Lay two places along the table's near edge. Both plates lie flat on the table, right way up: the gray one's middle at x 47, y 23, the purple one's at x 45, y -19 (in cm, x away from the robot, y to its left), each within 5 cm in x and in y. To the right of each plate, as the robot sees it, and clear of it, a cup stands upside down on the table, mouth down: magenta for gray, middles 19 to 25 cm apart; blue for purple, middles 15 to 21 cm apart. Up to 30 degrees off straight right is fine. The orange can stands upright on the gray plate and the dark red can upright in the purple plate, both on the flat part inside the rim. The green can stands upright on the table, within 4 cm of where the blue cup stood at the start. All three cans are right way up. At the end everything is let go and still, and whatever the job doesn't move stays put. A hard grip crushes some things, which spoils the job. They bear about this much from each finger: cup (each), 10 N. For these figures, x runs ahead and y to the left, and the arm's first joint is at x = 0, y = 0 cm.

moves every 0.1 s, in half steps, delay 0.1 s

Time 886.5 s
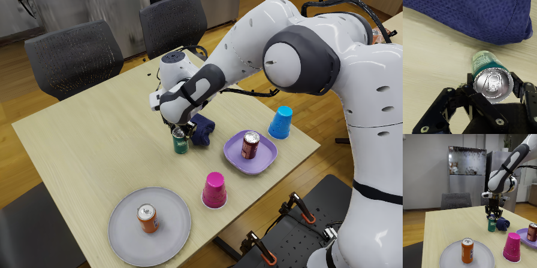C550 R482706419500600501583500444058e552570355

R504504499
R503504498499500498530
R503504498499500498530
R503502498497500500530
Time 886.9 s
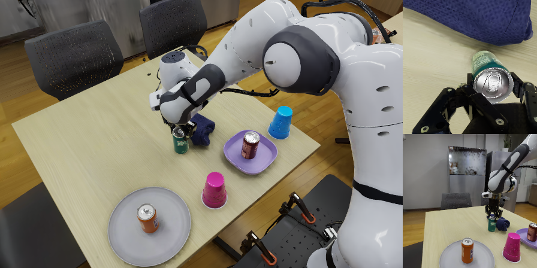C550 R482706419500600501583500444065e552570355

R503500498498500501522
R500486497498500501513
R499474498498498501505
R500448497
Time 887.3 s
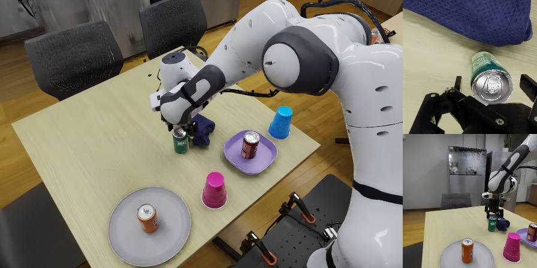C550 R482707420500600501583500444087e552570355

R501422494
R503392490
R502372486
R504358482
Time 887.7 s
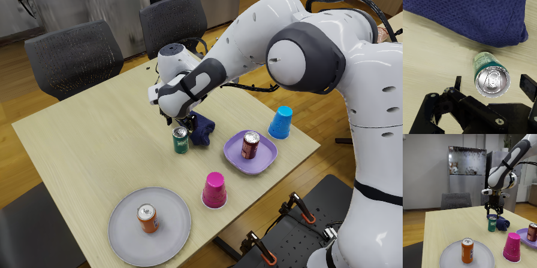C550 R482696422501600502582500443087e554566352

R507354480
R508358477
R509364476494498502500
R508392477494498502500
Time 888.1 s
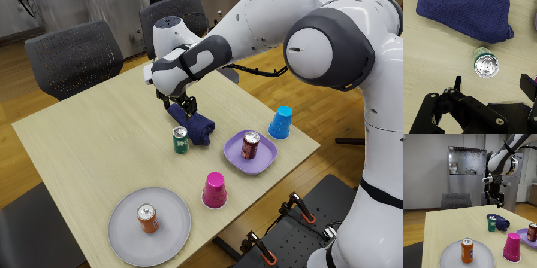C550 R482676422501600502582500443087e557558346

R506418478494496502500
R505452479495496504500
R503476480495496504500
R503490480492496503500
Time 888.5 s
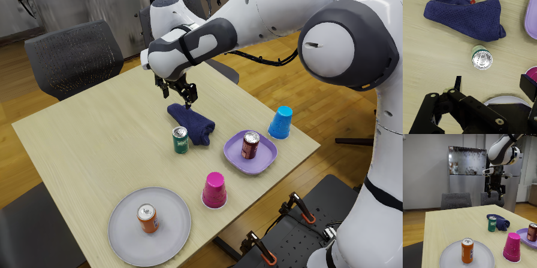C550 R482667422501600503582501443087e559554342

R503494478492496503500
R503494480492496503500
R501492482494496505500
R503492483495496504500
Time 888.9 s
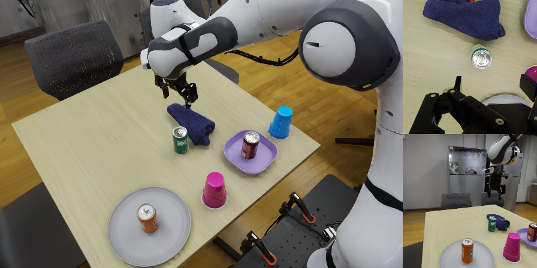C550 R482667421501600501582500443087e560554342

R503494488
R504494489
R504496492
R504498495
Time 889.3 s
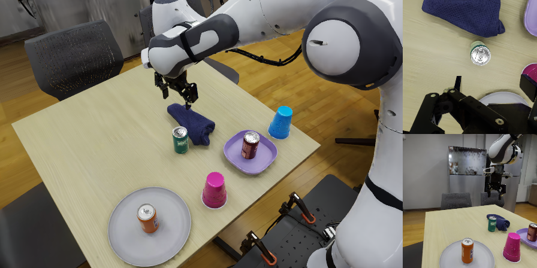C550 R482666419500600500583500444087e561553342

hold
hold
hold
R498502504
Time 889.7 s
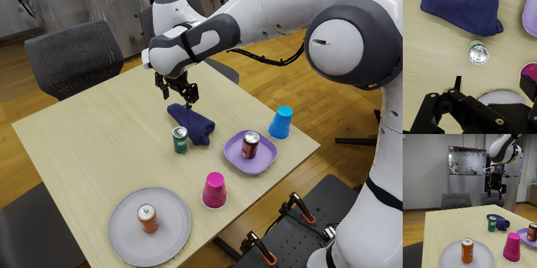C550 R483666419500600500583500444087e561553341

R498502504
R498502504
R498502504
R498502504
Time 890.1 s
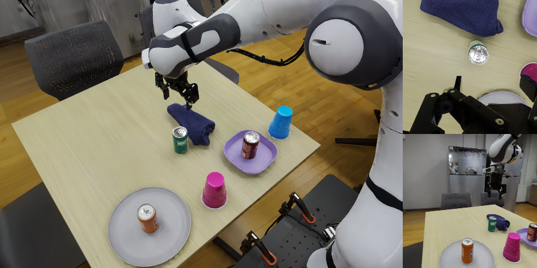C550 R483666419500600500583500444087e561553341

R498502504
R497502502
R497502502
R497502502
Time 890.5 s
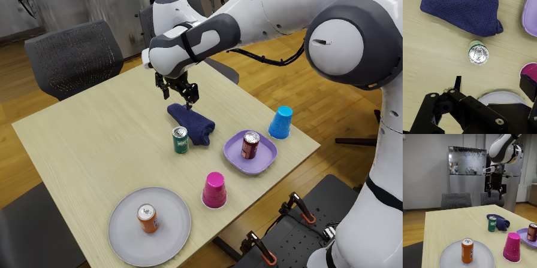C550 R483666419500600500583500444087e561553341

R497502502
R497502502
R497502502
hold
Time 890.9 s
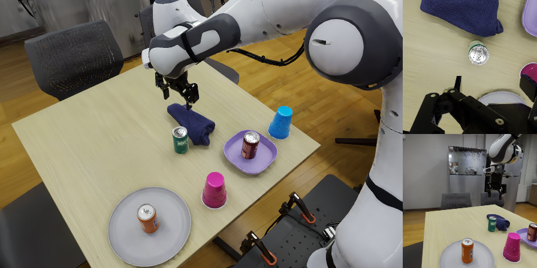C550 R483666419500600500583500444087e561553341

done
